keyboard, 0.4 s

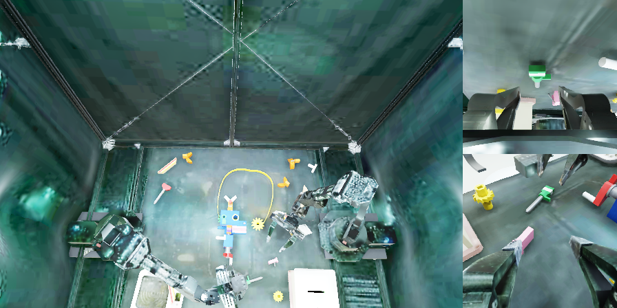R 198 1166 183, -56 34 -76, -81 -1 59, 49. L 63 1185 43, 72 66 22, -29 -1 96, 46. Camera 1231, 2 90 44, 100 -2 0

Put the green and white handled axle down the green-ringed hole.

L> d4 f13 x1
